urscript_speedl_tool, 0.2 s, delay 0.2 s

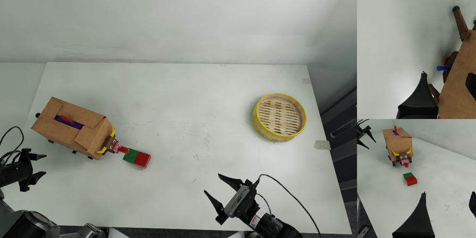R 99 684 100, -68 35 64, 69 0 73, 60. L -519 805 195, 15 88 45, 8 -47 88, 57. Camera 943, -1 91 43, 100 2 0

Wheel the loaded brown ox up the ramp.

speedl(in_tool([0.000, 0.000, 0.000, 0.00, 0.00, 0.00]), a=5) # right
rq_move(102) # right
speedl(in_tool([0.148, -0.002, 0.003, -0.28, 0.14, 0.38]), a=5) # left
rq_move(111) # left
